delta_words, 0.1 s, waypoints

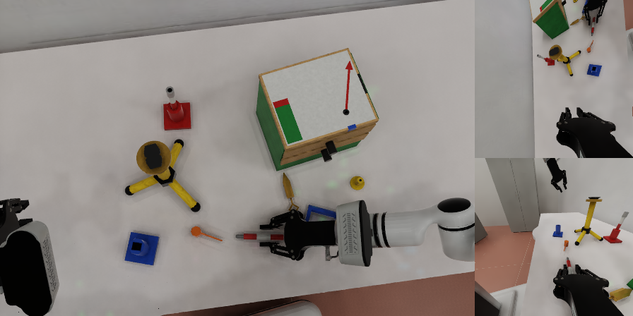R 57 910 97, -87 50 2, 2 0 100, 25. L -313 702 104, -4 85 53, 7 53 -84, 22. Camera 935, 0 97 26, 100 0 0

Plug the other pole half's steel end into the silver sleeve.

R left 3 down 2 tipaway 0 open 1 L right 0 tipaway 0
